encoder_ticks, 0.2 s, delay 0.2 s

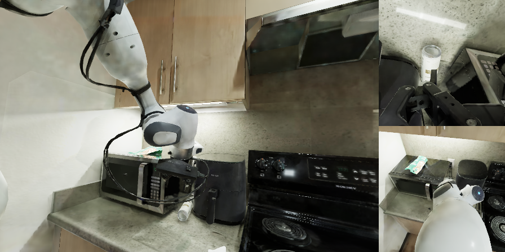R joints -1 -2 -3 -140 49 155 -60, 559 -17 190, 41 29 -87, -30 94 17, 70. Camera -25 -306 391, 92 38 8, 37 -93 4
2037,2029,2009,457,2604,3808,1361,70

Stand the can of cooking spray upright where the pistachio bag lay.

2038,2161,2020,529,2947,3868,1080,69
